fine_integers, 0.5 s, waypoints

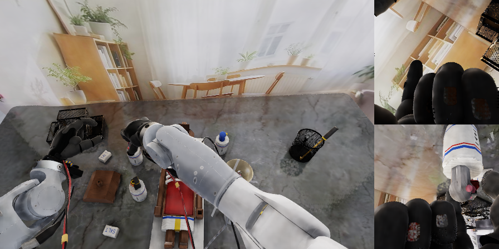R 541 174 95, -13 50 -86, -97 -26 0, 40, tips -22 -125 218, -7 -168 203, -6 -114 116, 1 -118 100, 4 -112 83. L 536 270 168, 48 -84 -24, 87 49 3, 50, tips -29 136 200, -18 194 193, -14 134 98, -5 130 90, 3 129 80. Camera 98 -12 714, 66 -1 -75, -1 -100 0
54139,17378,9480,-21814,16752,6021,3990,-2169,-12537,21790,-677,-16795,20323,-567,-11416,11610,109,-11761,9975,390,-11237,8283,53609,26967,16781,9658,16092,-7188,4986,-2924,13582,20015,-1784,19405,19307,-1362,13432,9802,-494,12985,9045,316,12854,8037

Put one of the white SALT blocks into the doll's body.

54201,13351,13047,-21755,16734,5997,4284,-2160,-12543,21788,-674,-16790,20321,-583,-11419,11590,107,-11761,9973,388,-11239,8280,54149,27649,14338,13215,16816,-6202,5953,-3412,13139,20103,-2254,19988,19413,-1347,13428,9820,-494,12986,9044,309,12858,8027
